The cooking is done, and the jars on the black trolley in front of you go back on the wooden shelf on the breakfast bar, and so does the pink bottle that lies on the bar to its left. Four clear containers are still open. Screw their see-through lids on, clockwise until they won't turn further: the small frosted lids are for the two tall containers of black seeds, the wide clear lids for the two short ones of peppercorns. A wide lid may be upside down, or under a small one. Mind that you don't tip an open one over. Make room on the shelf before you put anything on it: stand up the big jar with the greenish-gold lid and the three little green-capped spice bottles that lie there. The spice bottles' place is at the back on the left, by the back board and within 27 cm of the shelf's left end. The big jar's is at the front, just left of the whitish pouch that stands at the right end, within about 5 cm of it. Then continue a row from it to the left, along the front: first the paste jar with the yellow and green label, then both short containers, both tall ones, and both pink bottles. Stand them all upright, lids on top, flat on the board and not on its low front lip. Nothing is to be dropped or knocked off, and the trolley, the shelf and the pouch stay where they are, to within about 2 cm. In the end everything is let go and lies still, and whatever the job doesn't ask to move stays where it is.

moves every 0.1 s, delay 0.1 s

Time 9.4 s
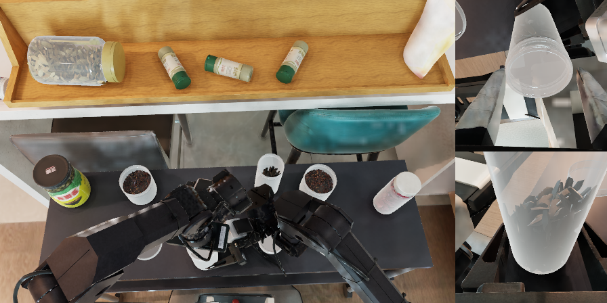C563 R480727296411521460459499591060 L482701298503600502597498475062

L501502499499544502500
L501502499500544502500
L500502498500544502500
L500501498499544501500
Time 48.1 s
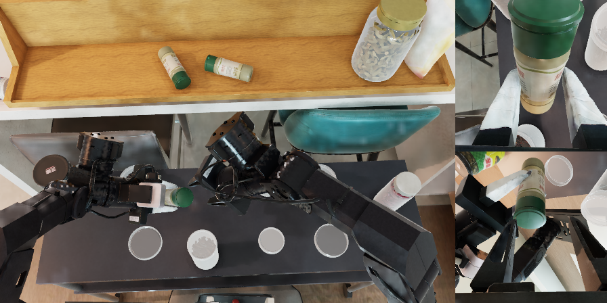C563 R485672315438577514569563464051 L470689318577562515493531405036

R564488508528490492500 L491487519501491496490
R564490507527490491500 L485476534502484493490
R565492507527491489500 L481467544504480491490
R565492506527493488500 L477462551505478490490
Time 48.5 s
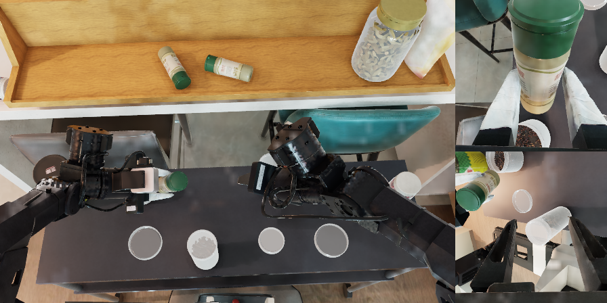C563 R509669318445576535582558504051 L467683327578556526509531405036

R565493505527494487500 L474461553505477489490
R564493504527495485500 L472461555505476489490
R564493504527497484500 L472463555504477489490
R558494503524498485500 L471465555503477488490
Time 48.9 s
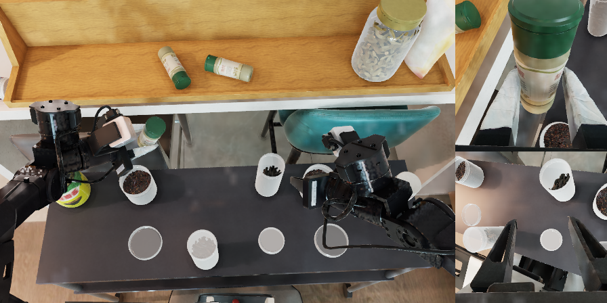C563 R533667320456570557590530532051 L457668348573542554544531416036

R553495502521500487500 L470467556503476488490
R540496502516502490500 L470474559503475489490
R530497501511503492500 L471480562502475490490
R515498500506501496500 L472489564501475490490
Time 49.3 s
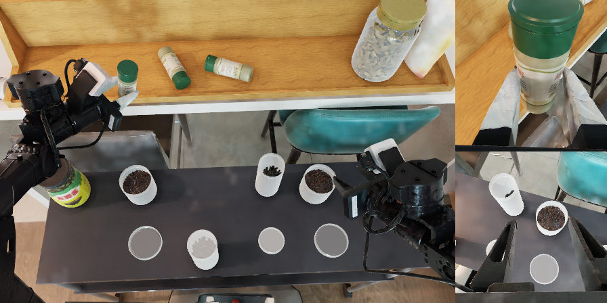C563 R551665321467559573592503538051 L446655370556530577575523437036

R506499500 L472494565502475490490
L473501564502474489490
L474505562502473489490
L480514549501475490490
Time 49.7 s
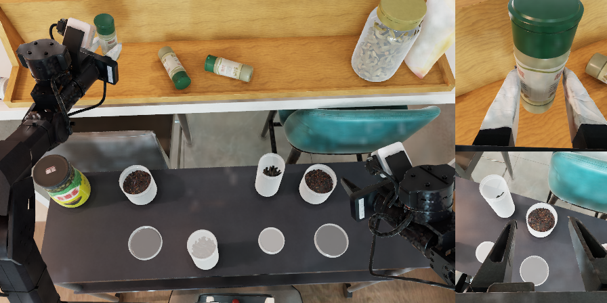C563 R554664321469558576593500538051 L434653395526522594595510472036

L489521537499479490490
L497523520499488494490
L501523508500495498490
L501514502
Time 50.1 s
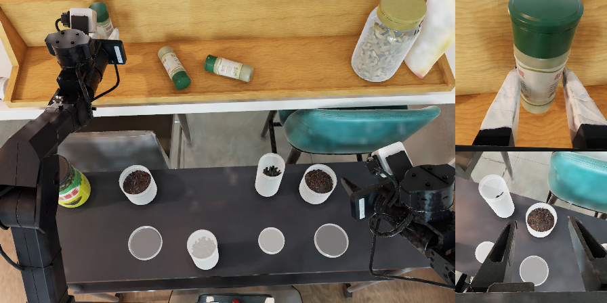C563 R554665321469558576593500538051 L429660407504521598600500496036

L501506501
hold
L500497500
L500497500
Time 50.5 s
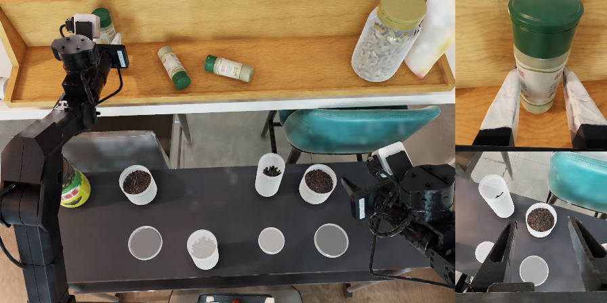C563 R554665321469558576593500538051 L429664407503522597600500497036

L500498500
hold
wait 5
L500505501
L499509502
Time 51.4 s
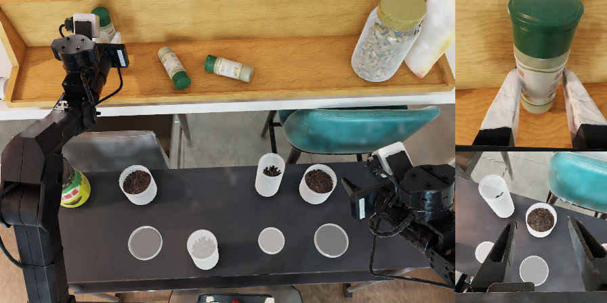C563 R554665321469558576593500538051 L429663407503521598600500497036

L499513502
L498515502
L498511502
L499506501
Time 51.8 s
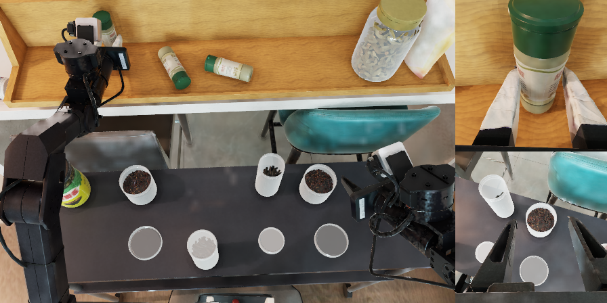C563 R554665321469558576593500538051 L429666408503521598600500497036

L499504501500500500517
L499503501500500500517
L499503500500500500515
L499506500
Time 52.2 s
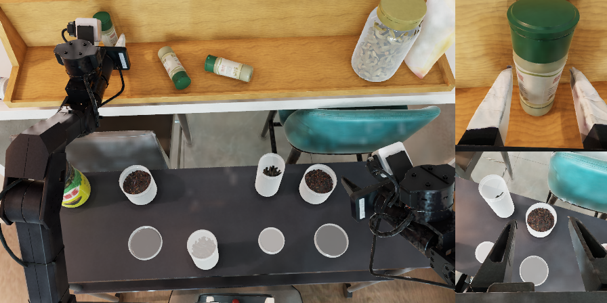C563 R554665321469558576593500538051 L429665408503519598600499497051

L500505500
L500504500
L500502500
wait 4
R493499509500498501516 L500499490
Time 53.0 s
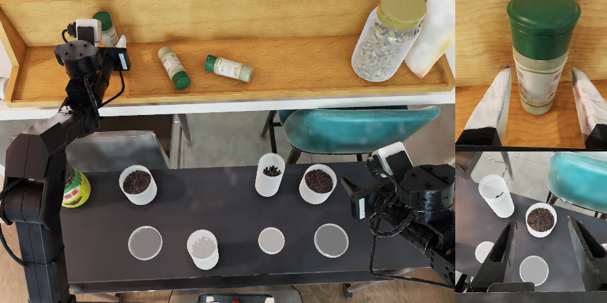C563 R554665321469558576593500538051 L429666408503519598600499497052

R486496518500496501516 L500497479
R476495533499492502509 L500492474
R468495543499490502500 L499486475
R464498553501489503500 L500490485
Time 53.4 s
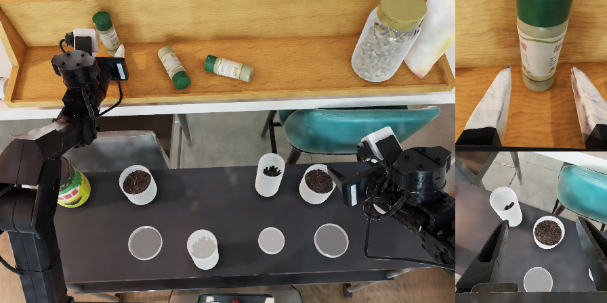C563 R548662329461556573589502546066 L428667401503521598600500497052

R461501556501487504500 L501495494
R461505558502487504500 L501497499
R462508559503487504500
R462513559504486504500
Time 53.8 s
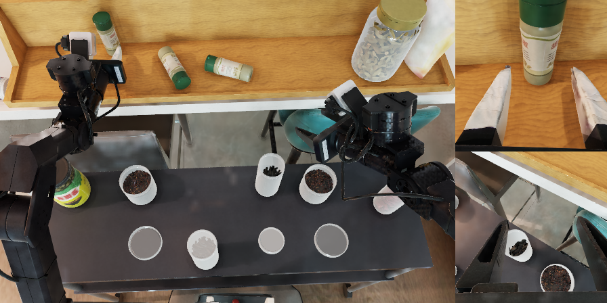C563 R533659349444549567578505562066 L428665398503520598600500497052

R462516559505485504500
R466520554505486504500
R470522550506487504500
R478520538505490503500
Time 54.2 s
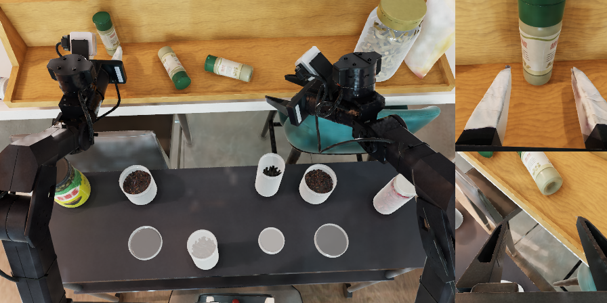C563 R519662370428539557563503578066 L428665398503520598600500497052

R484518529504493502500
R491512515502496501500
R497505507
R499501502
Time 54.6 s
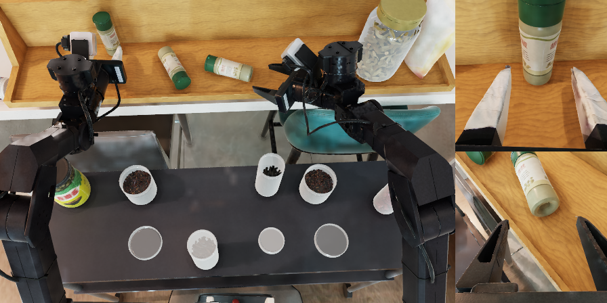C563 R514668379422535552555501583066 L428665398503520598600500497052

hold
hold
hold
hold
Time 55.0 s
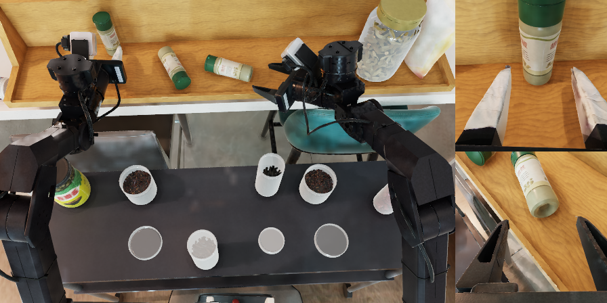C563 R514667379422535552555500583066 L428665398503520598600500497052

hold
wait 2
R494503506
R488504512
R481510514
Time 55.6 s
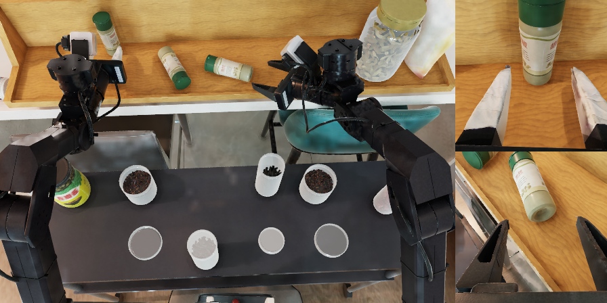C563 R513667381422533553556499583066 L428665398503520598600500497052

R476514513
R477514510
R481512509
R485509508
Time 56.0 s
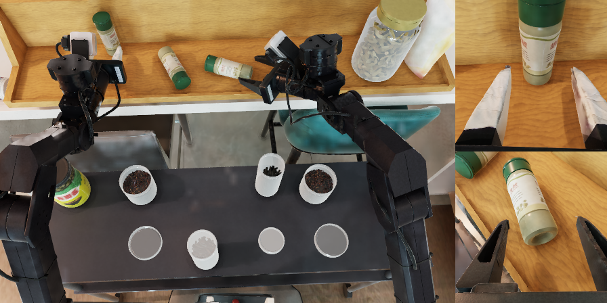C563 R506670386422534553556499583066 L428665398503520598600500497052

R486508507
R491506503499500500460
R495505500499500500460
R498502499499500500460
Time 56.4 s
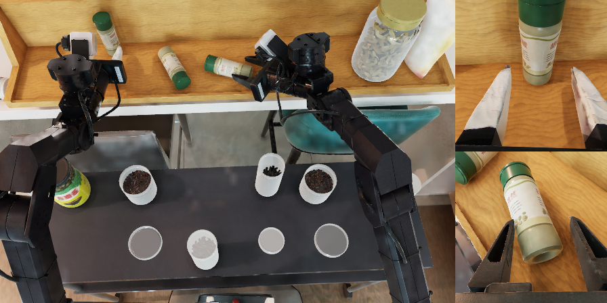C563 R502672389422534553555499583046 L428665398503520598600500497052

R499502499499500500463
R499502499499500500464
R499502499499500500464
R499502499
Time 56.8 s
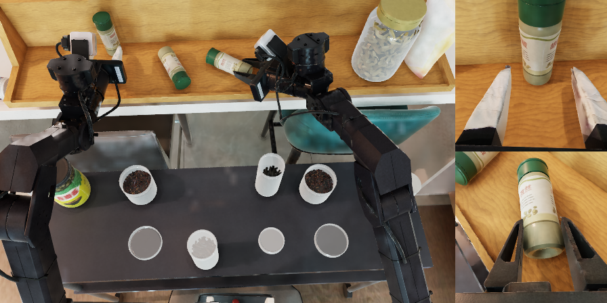C563 R502672389422533553556499583036 L428665398503520598600500497052

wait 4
R499494499 L507499493496506498511
R499486499 L514498486492511495511
R499483499499502500490 L522494477488518489506
R500480500500505501490 L529490473486523485500
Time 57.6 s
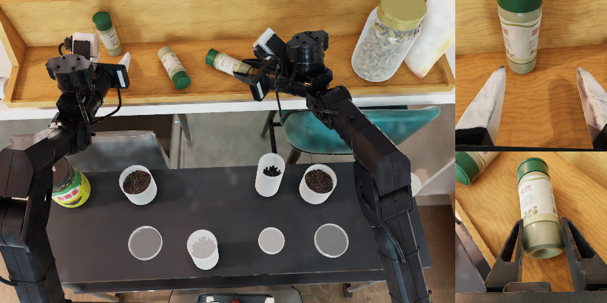C563 R501671388423536552556501583036 L434666394516528594599493485062

R497479496499508502490 L530487472484522480500
R495477491498510502490 L531487473482520475500
R490473482497513502490 L531487473480516473500
R487472476496515502490 L529488474478513473500
